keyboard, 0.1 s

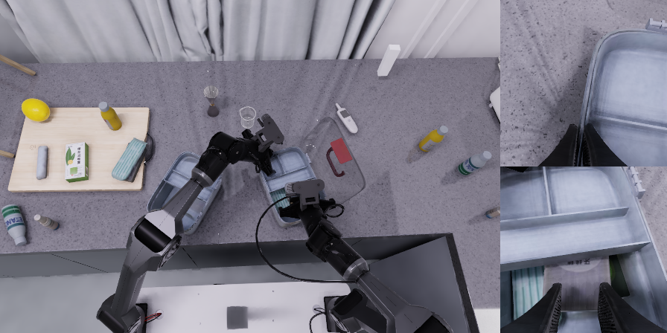R 170 927 301, -10 72 68, 98 -2 17, 26. L 92 924 422, 52 80 29, 48 0 -88, 5. Camera 1013, 3 92 38, 100 -4 0

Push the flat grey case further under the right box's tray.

R> a3 r1 s3 k2 e3 j2 x2 L> x5
